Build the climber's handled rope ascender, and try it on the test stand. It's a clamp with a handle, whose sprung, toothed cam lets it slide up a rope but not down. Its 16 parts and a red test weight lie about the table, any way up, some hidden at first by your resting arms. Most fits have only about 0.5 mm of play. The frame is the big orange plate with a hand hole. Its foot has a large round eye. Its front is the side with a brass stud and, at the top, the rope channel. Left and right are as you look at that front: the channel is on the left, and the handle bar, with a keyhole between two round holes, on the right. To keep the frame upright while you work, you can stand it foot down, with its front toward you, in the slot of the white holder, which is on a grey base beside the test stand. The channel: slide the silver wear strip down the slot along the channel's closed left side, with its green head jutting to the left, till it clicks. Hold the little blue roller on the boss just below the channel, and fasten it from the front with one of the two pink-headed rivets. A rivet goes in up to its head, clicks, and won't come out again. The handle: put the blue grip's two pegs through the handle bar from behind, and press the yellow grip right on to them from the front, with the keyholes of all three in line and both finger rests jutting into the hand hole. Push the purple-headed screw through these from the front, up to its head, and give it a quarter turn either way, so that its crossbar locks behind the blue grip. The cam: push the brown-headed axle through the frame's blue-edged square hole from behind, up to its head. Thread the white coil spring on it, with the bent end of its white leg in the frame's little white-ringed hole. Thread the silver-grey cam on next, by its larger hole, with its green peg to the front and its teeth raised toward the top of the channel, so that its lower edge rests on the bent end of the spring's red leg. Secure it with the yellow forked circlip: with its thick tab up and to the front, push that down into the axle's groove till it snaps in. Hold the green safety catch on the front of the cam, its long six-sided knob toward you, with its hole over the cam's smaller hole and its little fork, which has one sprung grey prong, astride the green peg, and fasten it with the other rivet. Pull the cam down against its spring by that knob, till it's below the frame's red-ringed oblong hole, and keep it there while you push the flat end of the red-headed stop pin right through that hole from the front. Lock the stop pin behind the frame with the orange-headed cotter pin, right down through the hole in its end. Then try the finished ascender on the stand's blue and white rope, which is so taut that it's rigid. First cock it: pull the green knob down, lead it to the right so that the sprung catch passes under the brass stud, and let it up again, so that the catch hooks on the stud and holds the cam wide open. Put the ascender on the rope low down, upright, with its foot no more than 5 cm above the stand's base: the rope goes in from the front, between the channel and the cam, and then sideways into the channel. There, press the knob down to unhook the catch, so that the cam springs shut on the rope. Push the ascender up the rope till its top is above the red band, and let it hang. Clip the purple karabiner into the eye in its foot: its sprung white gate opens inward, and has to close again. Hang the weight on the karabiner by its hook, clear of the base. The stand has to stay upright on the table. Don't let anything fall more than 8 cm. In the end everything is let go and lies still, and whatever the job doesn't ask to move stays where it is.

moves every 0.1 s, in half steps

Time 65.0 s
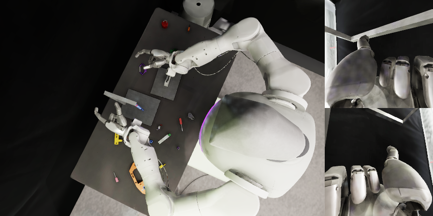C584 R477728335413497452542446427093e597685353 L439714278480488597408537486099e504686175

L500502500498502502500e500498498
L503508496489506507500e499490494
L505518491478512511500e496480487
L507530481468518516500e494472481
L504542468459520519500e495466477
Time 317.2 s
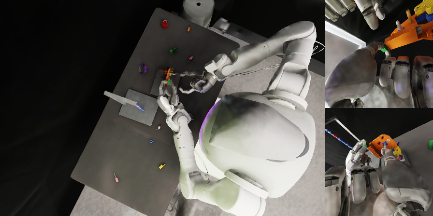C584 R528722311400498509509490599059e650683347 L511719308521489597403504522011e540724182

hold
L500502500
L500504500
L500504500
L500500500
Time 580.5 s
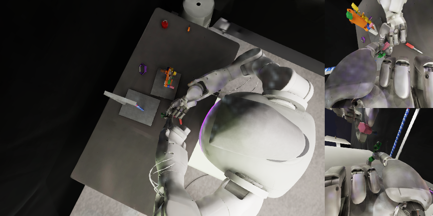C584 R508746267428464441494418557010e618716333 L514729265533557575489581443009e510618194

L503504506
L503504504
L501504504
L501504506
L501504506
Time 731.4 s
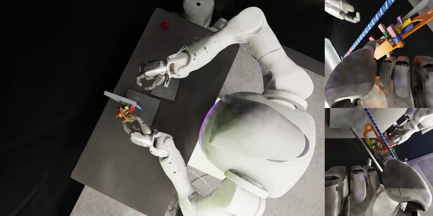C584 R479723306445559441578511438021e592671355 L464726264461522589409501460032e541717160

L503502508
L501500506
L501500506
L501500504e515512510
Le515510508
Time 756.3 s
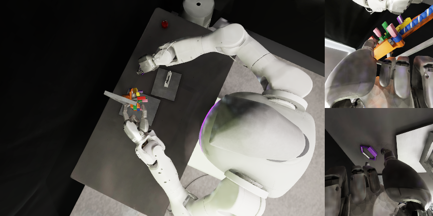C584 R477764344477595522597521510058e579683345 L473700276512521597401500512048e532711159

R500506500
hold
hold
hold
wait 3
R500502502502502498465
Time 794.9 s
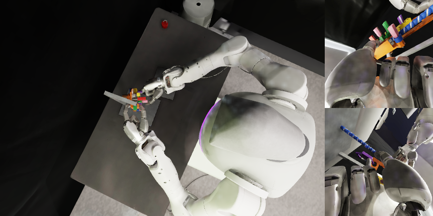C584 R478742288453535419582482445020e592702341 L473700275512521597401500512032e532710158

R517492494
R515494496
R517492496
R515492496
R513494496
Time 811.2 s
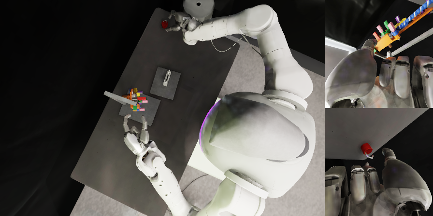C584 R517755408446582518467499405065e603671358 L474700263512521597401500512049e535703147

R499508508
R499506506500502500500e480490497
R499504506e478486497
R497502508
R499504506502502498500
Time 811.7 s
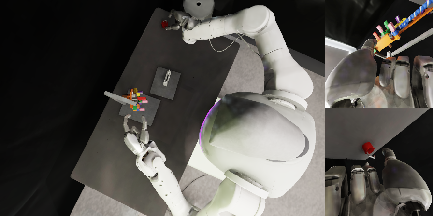C584 R517757410447583519466500406065e600670358 L474700263512521597401500512049e535703147

R499506504
R499504506
R501504504
R499504504500502498500e486492498
R499504504e482490496
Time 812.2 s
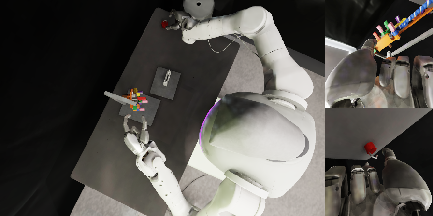C584 R517758412448583520464501407065e597670357 L474700263512521597401500512049e535703147

R497502504
R499504506
R499504506500502500500
R499504504
hold
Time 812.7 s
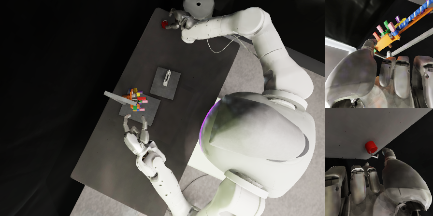C584 R517759413449583521463501407065e596671356 L474700263512521597401500512049e535703147

Re490494499
Re490492499
hold
hold
hold
R494510503
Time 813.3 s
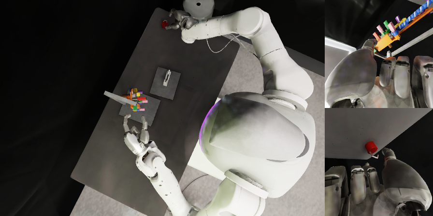C584 R517759414449583521463501407065e594670356 L474700263512521597401500512049e535703147

R489518505
R488520500
R490518501
R492516501
R492516501
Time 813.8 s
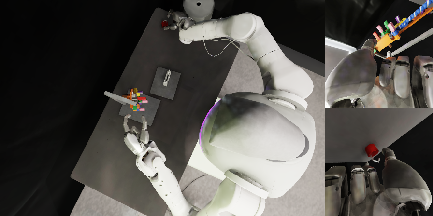C584 R514763415449583521463501407065e590675354 L474700263512521597401500512049e535703147

R492514501
R492512499
R494512501e481506489
R494512501e483506490
R494506499
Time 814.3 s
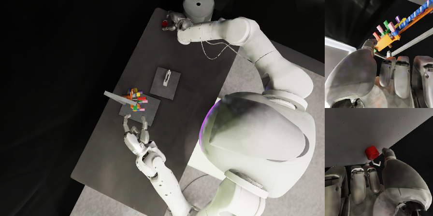C584 R512766415448583521463501407065e587678351 L474700263512521597401500512049e535703147

R496508499
R496508501
R496508499
R496506499
R496508499
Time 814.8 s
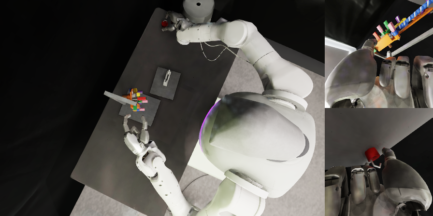C584 R512768416449583521463501407065e586679350 L474700263512521597401500512049e535703147

R496508499
R496508499
R496506499
R496506499
R496508499
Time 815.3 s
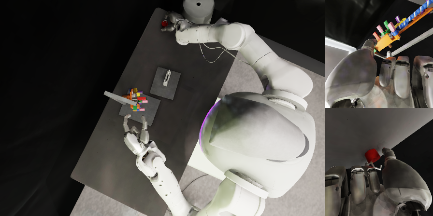C584 R510769416449583521463501407065e584682349 L474700263512521597401500512049e535703147

R496508499
R496508499
R498504500
hold
hold
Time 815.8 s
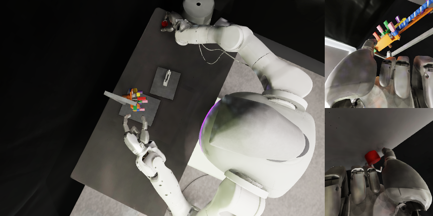C584 R510771416449583521463501407065e583684348 L474700263512521597401500512049e535703147

hold
hold
R500502498498500500460
R500500500498500500460
R500500500500500500484
R500500500500500500487
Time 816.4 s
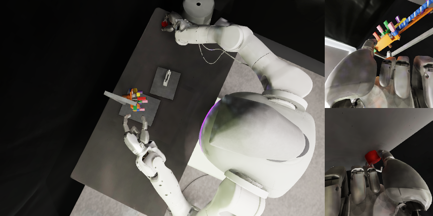C584 R510771416449583520464500407038e583683348 L474700263512521597401500512049e535703147

R500500500500500500487
R500500500500500500487
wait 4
R506462487
R512424473
R513404478
R512408473
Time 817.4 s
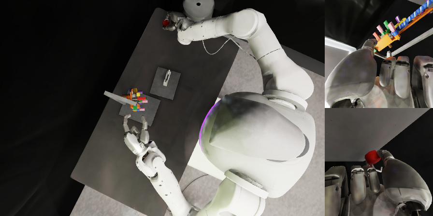C584 R512756409449584520464500407038e591667355 L474700263512521597401500512049e535703147

R506416467502496500490
R504424458502492500490
R495438445502482502490
R487450434502474502490e516442498
R488470452500480500490e499454494
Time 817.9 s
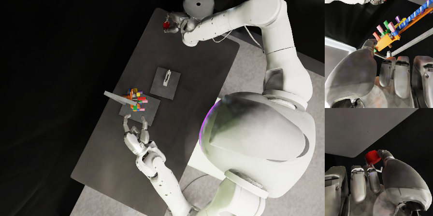C584 R511740396446583513478501403038e598651357 L474700263512521597401500512049e535703147

R490480472502486500490
R493488475500488500490
R493488475500490502490
R493488477502490500490
R493488479502490500490e489476492
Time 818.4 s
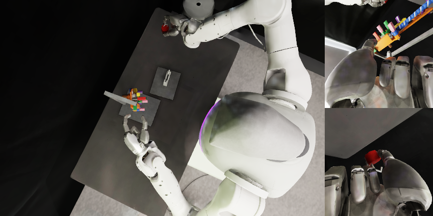C584 R509736389445583507488501401038e599647357 L474700263512521597401500512049e535703147

R492490481500492500490e487476492
R492488481502490502490
R493488477502488502490
R493488477500490500490
R493488477500490500490
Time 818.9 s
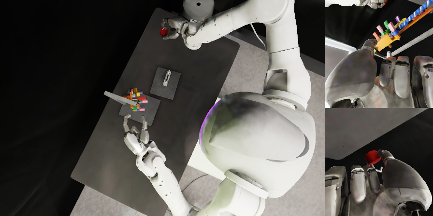C584 R507734383444583502497501400038e598643356 L474700263512521597401500512049e535703147

R493488477502490500490e493482493
R493488475502490500490e493480493
R492488481500490502490
R492490483500490502490
R491490477502490500490
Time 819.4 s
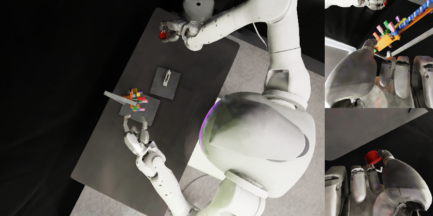C584 R506731377444583498507502400038e598640355 L474700263512521597401500512049e535703147

R491490475502490500490
R491490475500488500490
R491488475500488500490
R491488477502490500490
R494492483502492500490
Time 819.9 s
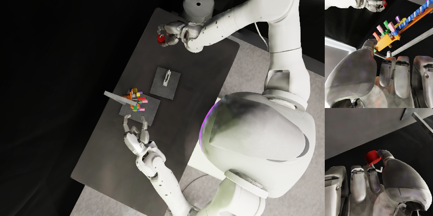C584 R504729371445583493515502401038e598638354 L474700263512521597401500512049e535703147

R492494481500490502490
R489496476500488502490
R487496476500488500490
R489494474500490500490
R489494474502490500490
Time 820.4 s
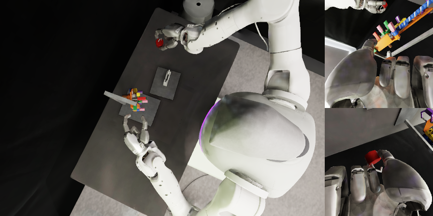C584 R501728365445583488525502403038e598637354 L474700263512521597401500512049e535703147

R487494474502488502490
R490496485500492502490
R492498485500492500490
R487498478502490500490
R485498476502488500490
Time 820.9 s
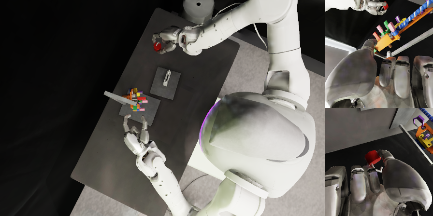C584 R498727359446583483534503406038e596637353 L474700263512521597401500512049e535703147

R487500476500488500490
R485500474500488500490
R485498474502488502490
R492498485500492502490
R492500487500494500490
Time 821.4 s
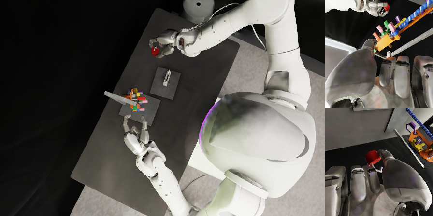C584 R495727354448582478543503410038e593637352 L474700263512521597401500512049e535703147

R487500478502490500490
R485498474500488500490
R485498476500488500490
R485498476502488502490
R487500474500488502490
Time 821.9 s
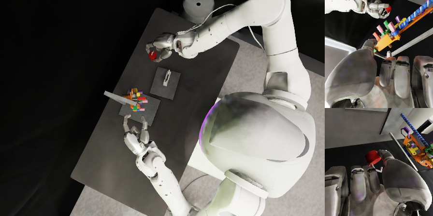C584 R491727347450582473552504415038e590637351 L474700263512521597401500512049e535703147

R492500485500494500490
R490500485502494500490
R487500478502490500490
R485500474500488500490
R485498476500488500490
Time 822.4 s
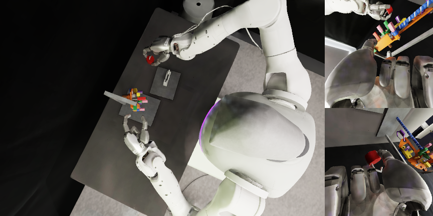C584 R488727342453583469559504419038e587638350 L474700263512521597401500512049e535703147

R485500476500488500490
R487500476500488502490e494510501
R492500485500492502490e500510502
R490502487500494500490
R485506480502492500490
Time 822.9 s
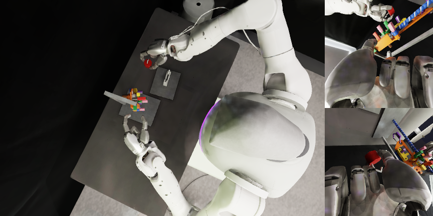C584 R485728337455582466566504425038e585640349 L474700263512521597401500512049e535703147

R483508478502490500490
R485506480500490500490
R483506478500490502490
R483508478500490502490
R490504487500494500490
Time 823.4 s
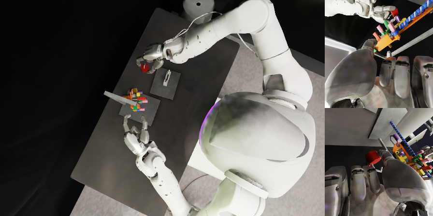C584 R481730332458582462572505430038e580642347 L474700263512521597401500512049e535703147

R489506489500494500490
R484512486500494500490
R482514482502492500490
R482514482502492500490
R482514482500492500490
